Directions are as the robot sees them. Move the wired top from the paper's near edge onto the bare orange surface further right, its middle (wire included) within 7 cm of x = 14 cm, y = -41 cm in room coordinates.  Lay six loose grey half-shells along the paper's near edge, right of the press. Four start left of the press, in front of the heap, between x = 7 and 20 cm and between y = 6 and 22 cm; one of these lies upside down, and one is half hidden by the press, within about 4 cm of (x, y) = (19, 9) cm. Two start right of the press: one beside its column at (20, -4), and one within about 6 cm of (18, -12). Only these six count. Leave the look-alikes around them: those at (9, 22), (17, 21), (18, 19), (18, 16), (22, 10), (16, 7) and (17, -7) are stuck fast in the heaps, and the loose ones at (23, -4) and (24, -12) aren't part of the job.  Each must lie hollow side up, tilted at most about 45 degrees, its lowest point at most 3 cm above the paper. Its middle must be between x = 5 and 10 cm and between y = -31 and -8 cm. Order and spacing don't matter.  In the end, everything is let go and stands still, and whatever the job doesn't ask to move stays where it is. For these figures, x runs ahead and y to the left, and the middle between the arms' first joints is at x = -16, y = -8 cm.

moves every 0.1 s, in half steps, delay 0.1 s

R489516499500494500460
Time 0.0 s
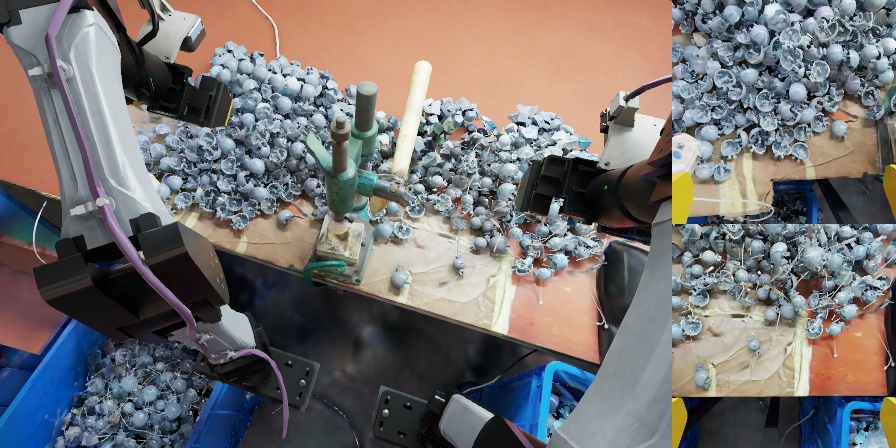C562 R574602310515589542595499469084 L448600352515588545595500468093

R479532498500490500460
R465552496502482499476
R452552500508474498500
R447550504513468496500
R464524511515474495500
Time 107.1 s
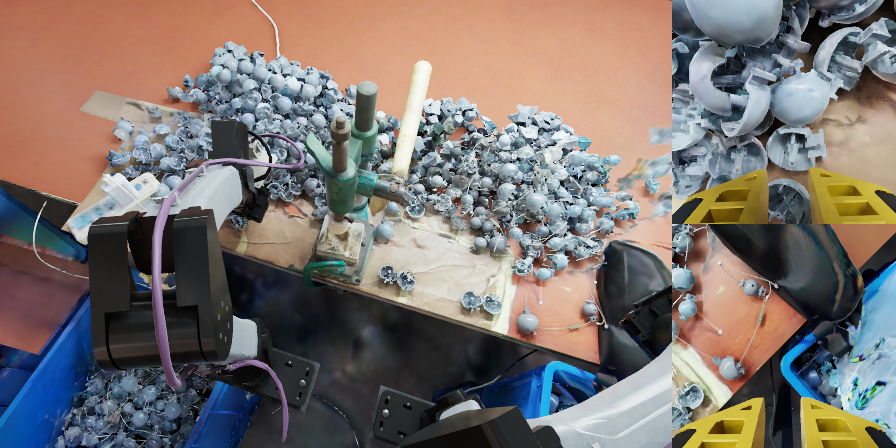C562 R602627274536591518545500411013 L455664350491591540592524468016

L498536494491500499500
L500538492491502499500
L500538492492502500500
L500540492491500499500
L501542489491500499500
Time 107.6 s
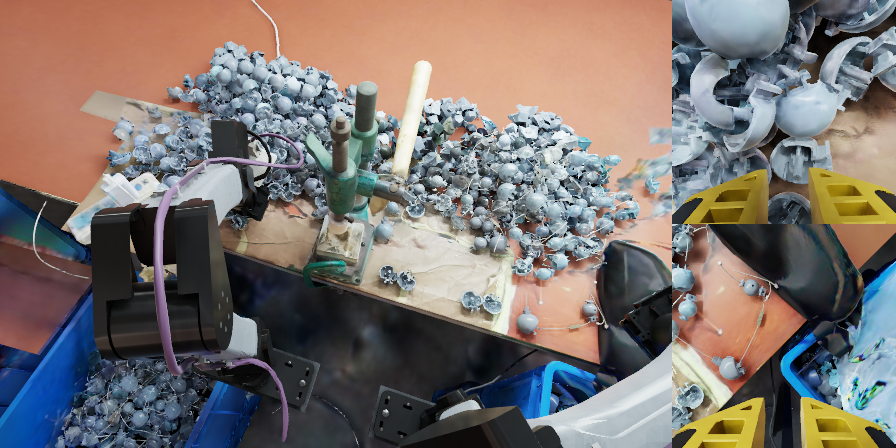C562 R602627274536591518545500411013 L455666352491591541592524468016

L500540487489500499500
L502536485489500499500
L502534480489500499500
L502532480489500499500
L502532480489500499500
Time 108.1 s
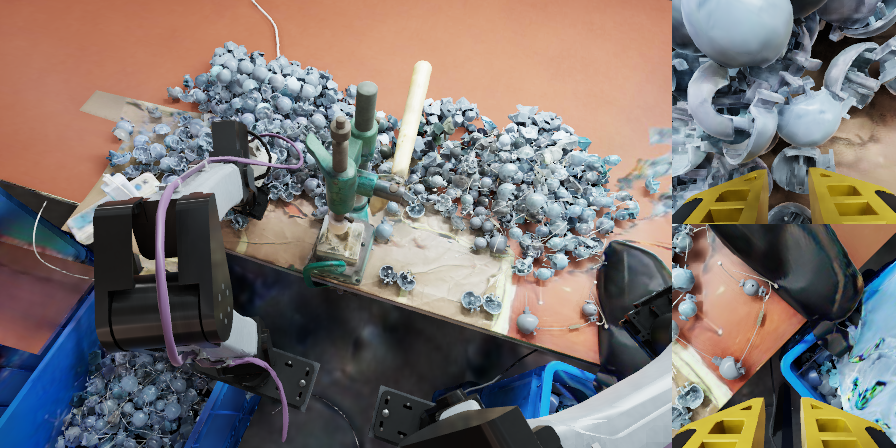C562 R602627274536591518545500411013 L455667353491591541592524468016

L502534480489500499500
L502532480489500499500
L502534480489500499500
L502534479489500499500
L502534479489500499500
L502534479489500499500
L502534479489500499500
L502534479487500500500
L501534477487500500500
L501534477487500500500
L501534477487500500500
L501534477487500500500
L501534477487500500500
L502532479489500499500
L501522483491500499500
L500510494
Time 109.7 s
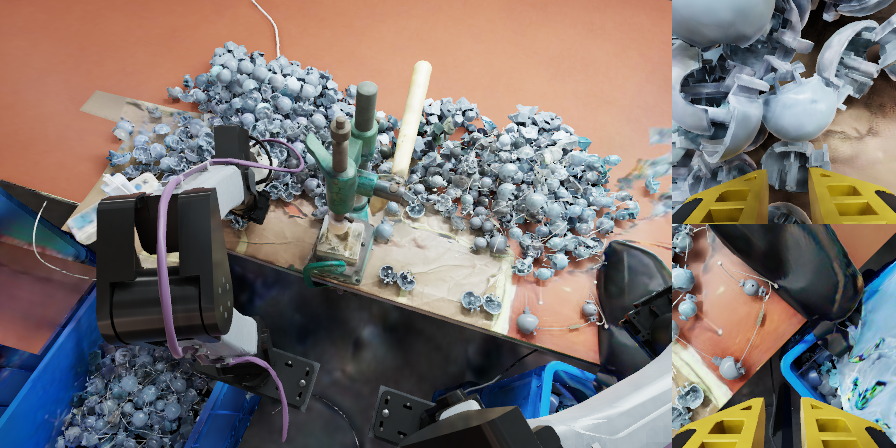C562 R602627274536591518545500411013 L455670351491592537592522467016

L499504498
L501504497
L501504497
L501504497
L501504497500500500495
L501504497500500500495
L501504497500500500495
L501502497500500500495
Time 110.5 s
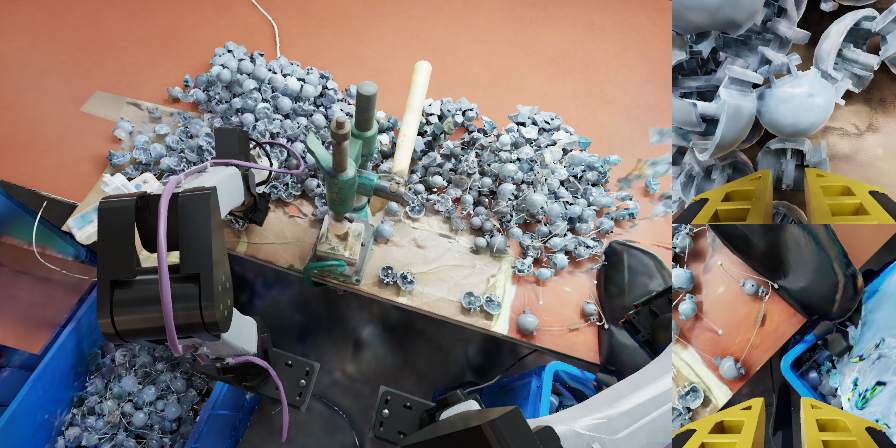C562 R602627274536591518545500411013 L455671350491593537592522467011

L500502500500500500495
L500502500500500500495
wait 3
L502502499500500500507
L502502499
L501502497
hold
hold
L503492495
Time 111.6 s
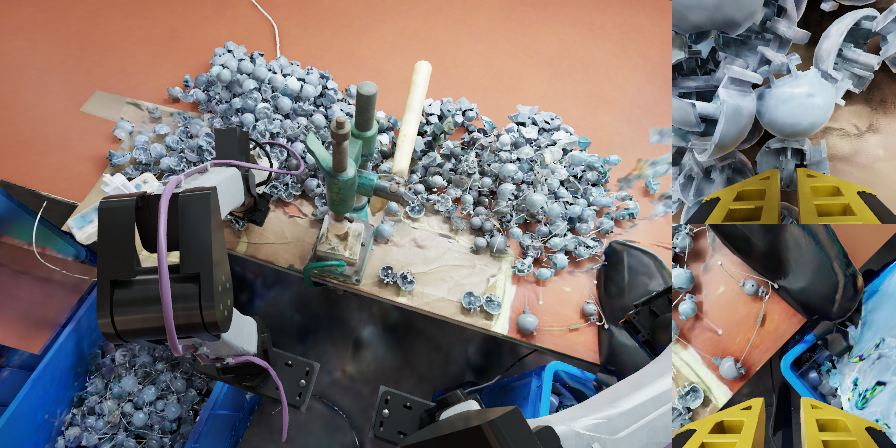C562 R602627274536591518545500411013 L455671351491592537592522467004

L504484492
L505470488
L507458483
L506442479
L506430479
L513438456499508503500
L524450430496518508500
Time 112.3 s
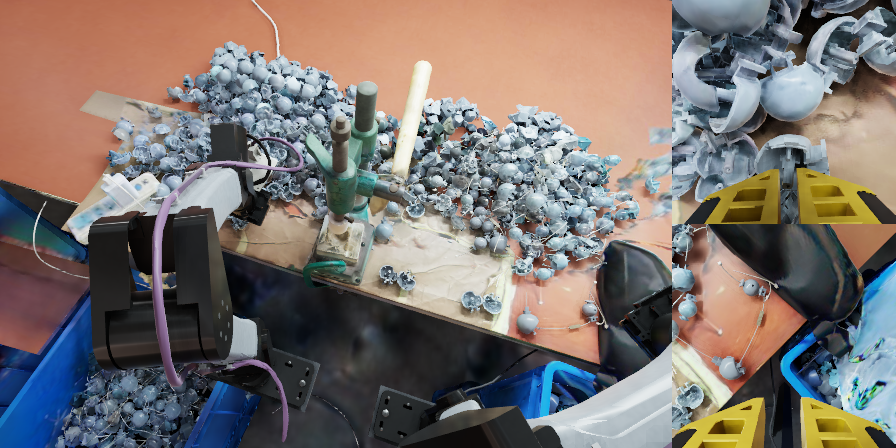C562 R602627274536591518545500411013 L456664347492592538592522466004

L525466425496520508500
L533484410493526511500
L533494404491528511500
L535494399492532513500
L523492426493524511500
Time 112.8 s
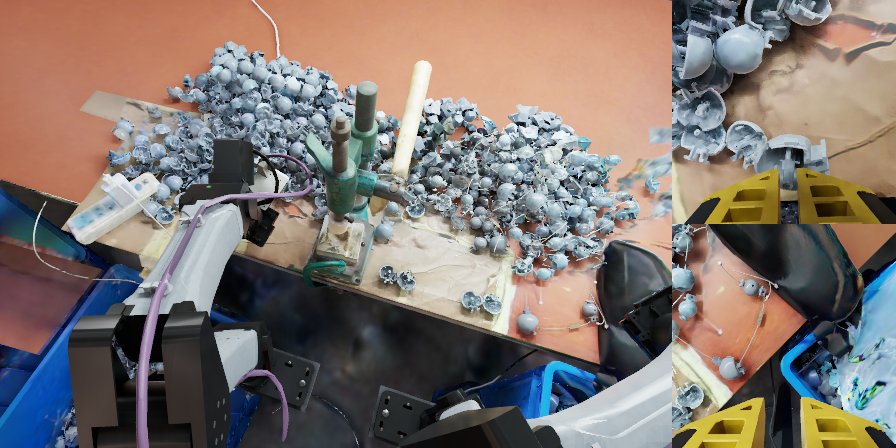C562 R602627274536591518545500411013 L463658332496591542583526451004

L520494424493522513500
L520498418492524513500
L526496402492528515500
L515496422493520513500
L520500423492522513500
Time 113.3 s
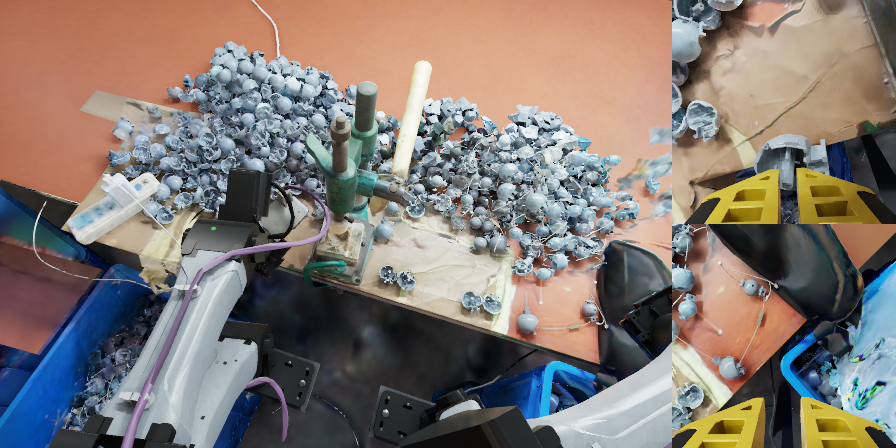C562 R602627274536591518545500411013 L470656320500590544572531438004

L527506420490522514500
L533506418490524514500
L540506429491520511500
L545508444490516509500
L547510456490514509500
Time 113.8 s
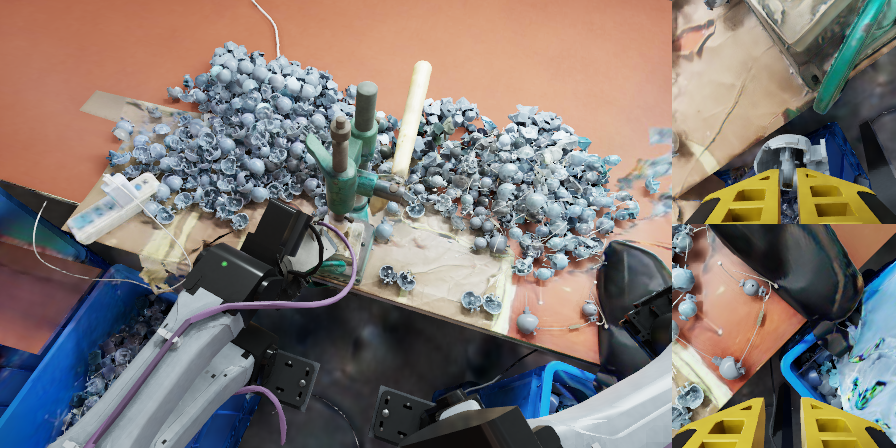C562 R602627274536591518545500411013 L481656309507591541553531421004

L552508471492510509500
L558502486495508506500
L572496496499510503500
L560482511507504496500
L571474520511508494500
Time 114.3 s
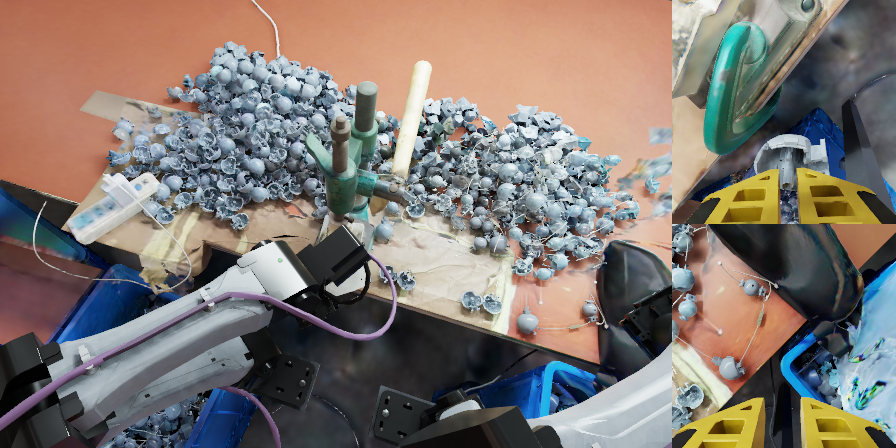C562 R602627274536591518545500411013 L493661302505595529537526411004

L579476519510512497500
L598474517508518500500
L575478518508512498500
L574478516508512500500
L579474517508516500500
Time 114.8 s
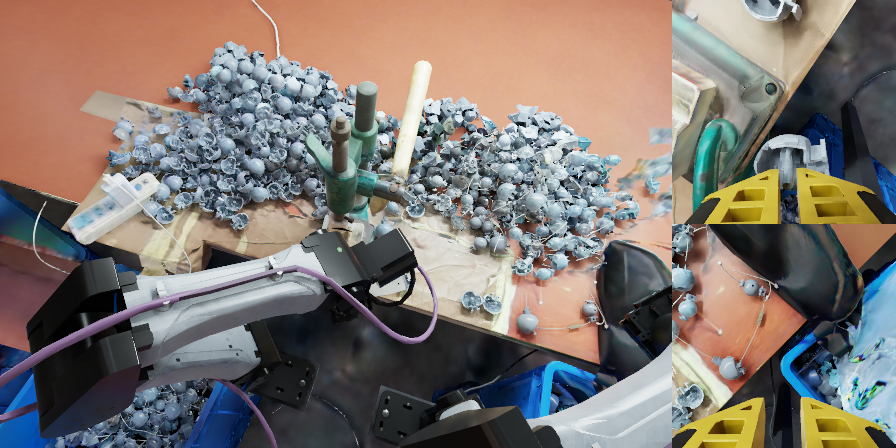C562 R602627274536591518545500411013 L505662303505596528526526407004

L599476515506524505500
L576478514507518502500
L573480513508520504500
L576480510506524506500
L593482509504530511500
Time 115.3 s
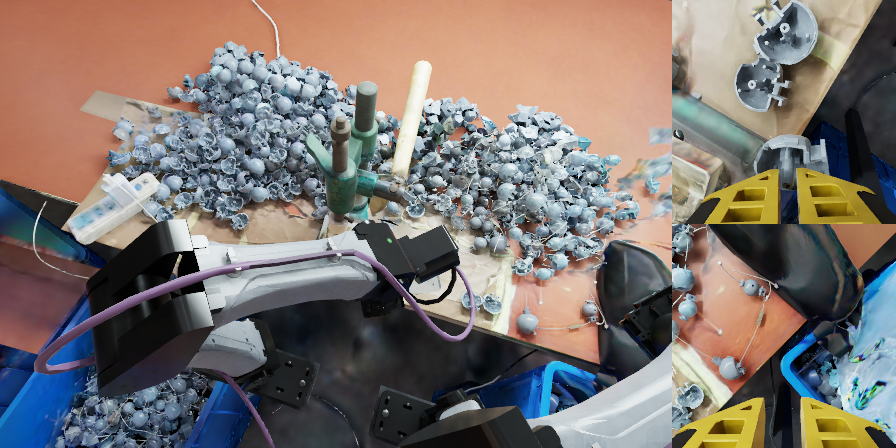C562 R602627274536591518545500411013 L521661305505596526513525404004

L569482508505524509500
L564484505505524509500
L561486502504524511500
L568486502502526514500
L557488501502524514500
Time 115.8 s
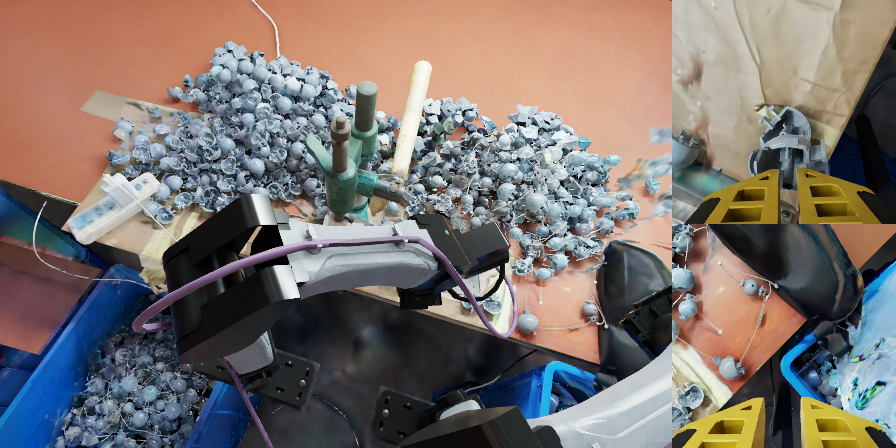C562 R602627274536591518545500411013 L538661307507596526498526404004

L527488498502516512500
L511498496500512513500
L506506494500512513500
L509510495500510513500
L511508494501510510500
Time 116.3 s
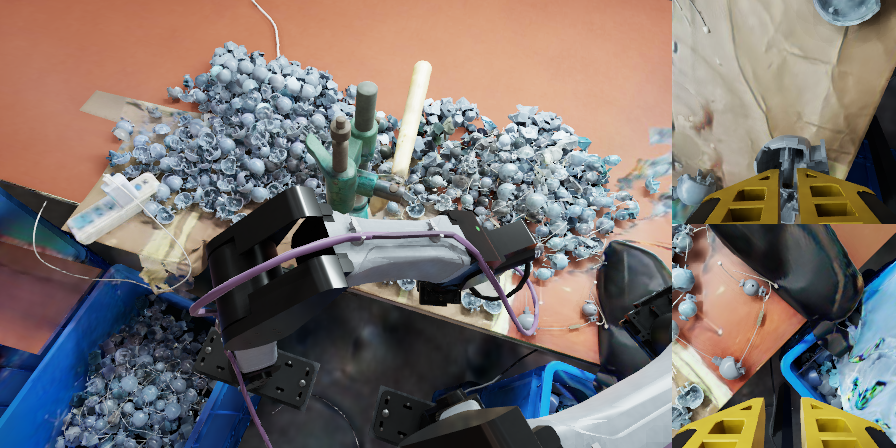C562 R602627274536591518545500411013 L543663307504597525490526404004

L510506497502508506500
L510504497501506504500
L508506498
L506512498
L506508498
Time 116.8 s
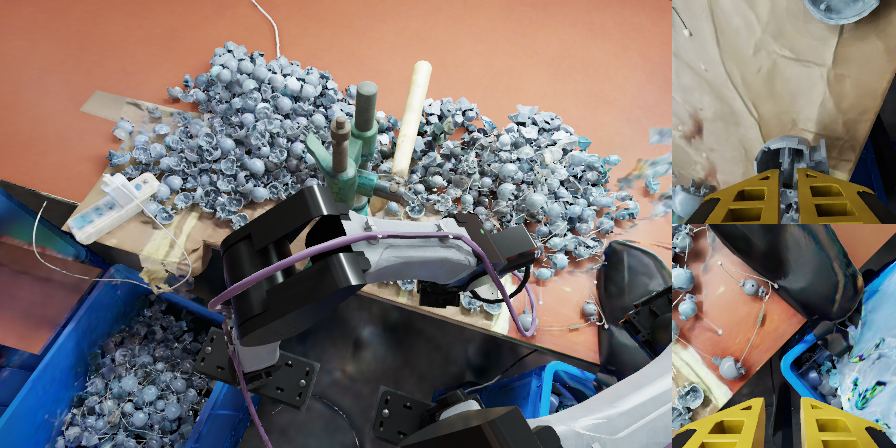C562 R602627274536591518545500411013 L543665307503597525488525404004

L503506497
L499502496
L496502495
L496502495
L496502495
L496502495
L496502495
L496502495
L496502495
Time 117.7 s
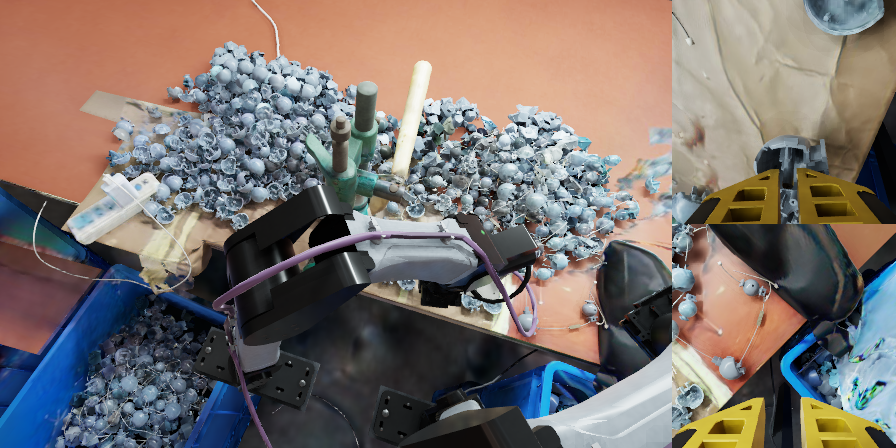C562 R602627274536591518545500411013 L544666308504597525488525404004

L497500497
hold
hold
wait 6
L498506501
L500514500
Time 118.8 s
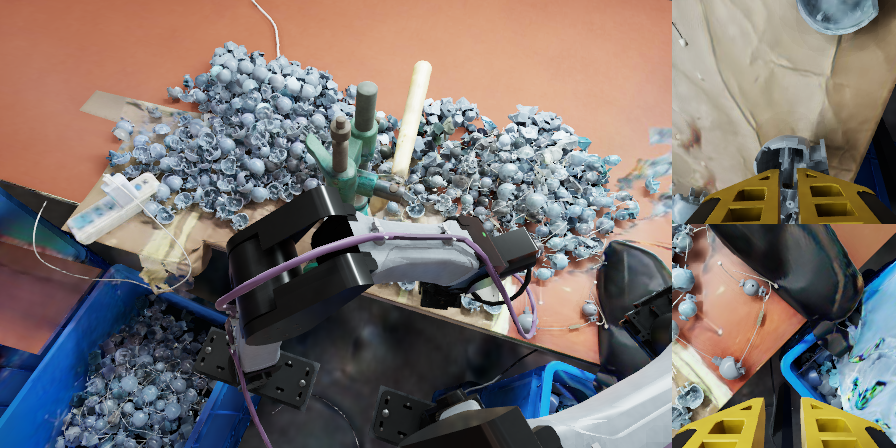C562 R602627274536591518545500411013 L544666307503597525487525404004

L500522500
L500528500
L500524500502500499514
L500520500502500499509
L500514500
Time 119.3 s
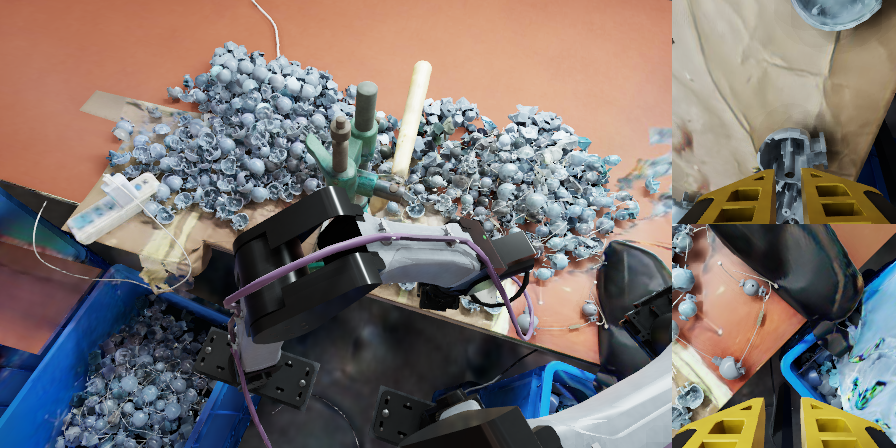C562 R602627274536591518545500411013 L543668307501597525486525404015

L500512500
L498512501
L498512501
L498512501
L497494499
L498478494
L481460487500494492500
L467442481498488486500
L440444475495480478500
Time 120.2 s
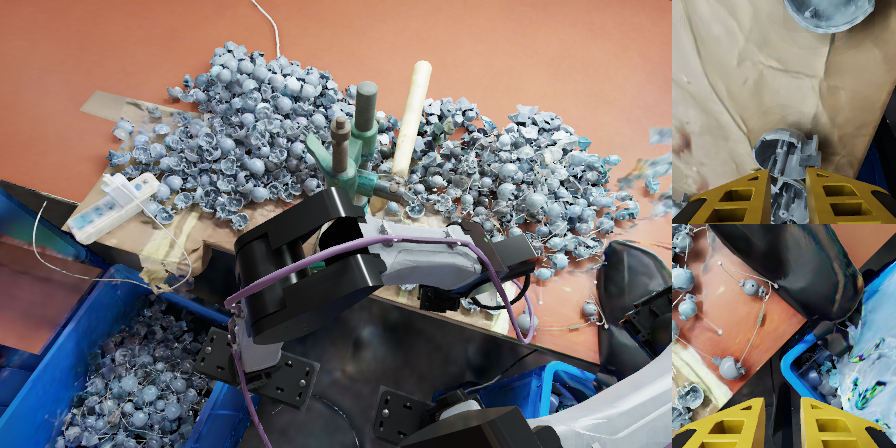C562 R602627274536591518545500411013 L543666306502597526486526404013

L419460469492472475500
L418484467490472476500
L425494469489470472505
L432494469487468466505
L444490474489468464500
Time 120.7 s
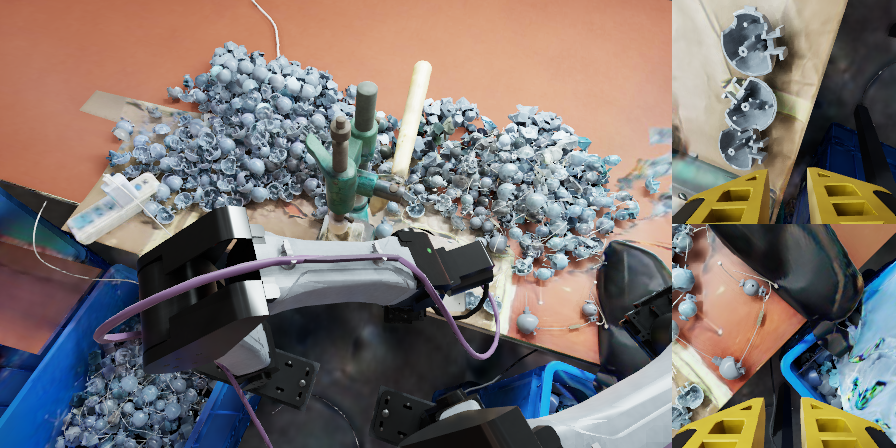C562 R602627274536591518545500411013 L524663300508597525500525403018

L443488480490464461500
L442490483489462459500
L449492485489466466500
L445490490489462466500
L437492493485460467500
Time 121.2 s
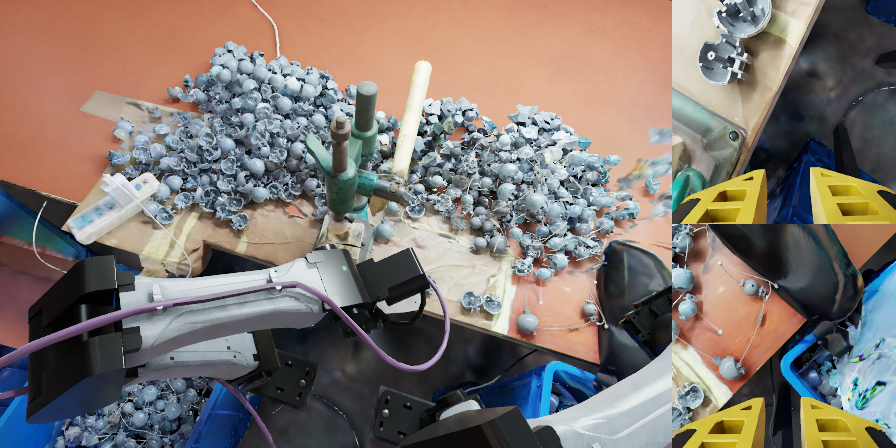C562 R602627274536591518545500411013 L512661297522594526521521405018

L443500493486466475500
L441498498485464478500
L437500501485464478500
L423500514484456476500
L423494516485456473500
